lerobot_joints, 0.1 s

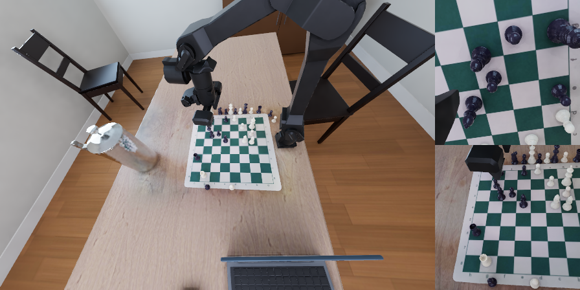R joints -15 100 75 -68 0 -3, 289 -78 95, -5 0 -100, -20 -98 1, 86. Camera 224 254 473, 10 -47 -88, -99 -2 -10
{"j1.pos": -14.9, "j2.pos": 99.5, "j3.pos": 75.0, "j4.pos": -68.1, "j5.pos": 0.4, "j6.pos": -3.3, "grip.pos": 100}

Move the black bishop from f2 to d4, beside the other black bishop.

{"j1.pos": -14.9, "j2.pos": 99.4, "j3.pos": 75.0, "j4.pos": -68.1, "j5.pos": 0.4, "j6.pos": -3.3, "grip.pos": 99}
